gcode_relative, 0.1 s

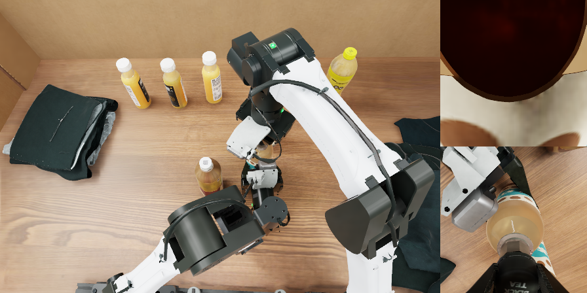R 342 -43 211, 0 0 -100, 58 81 0, 29. L 353 -43 69, 99 9 -4, 9 -100 0, 55. Camera 49 8 752, 44 7 -89, 4 -100 -6

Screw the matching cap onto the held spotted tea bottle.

T1 G91 G1 X-0.4 Y-0.2 Z-3.2 A-0.2 B0.2 C0.0 S18.2
T2 G91 G1 X0.4 Y0.0 Z0.0 A0.0 B0.0 C0.0 S43.5
